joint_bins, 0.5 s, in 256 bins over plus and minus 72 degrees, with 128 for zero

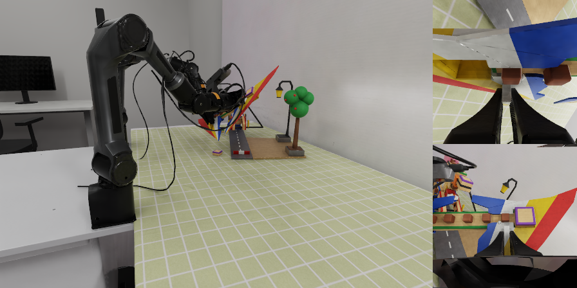R joints 30 92 -44 3 -42 -34, 418 -73 222, 89 45 -7, 42 -74 53, 7. L joints -24 100 -77 -26 49 -42, 351 49 133, 21 -44 -87, 42 -77 49, 8. Camera 32 -842 319, 35 89 -28, 93 -36 1

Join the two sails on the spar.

128 128 128 129 128 128 0 128 128 127 129 129 127 0
